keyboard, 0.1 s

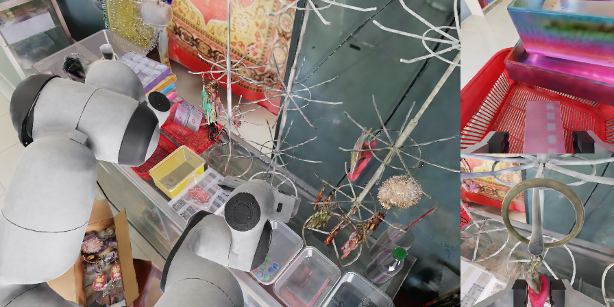R 94 726 448, 25 74 62, 93 -1 -36, 17. L -335 835 721, -48 85 21, 39 0 92, 53. Camera 888, 0 78 62, 100 0 0

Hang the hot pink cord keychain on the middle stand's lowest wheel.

R> d1 f1 w2 x3
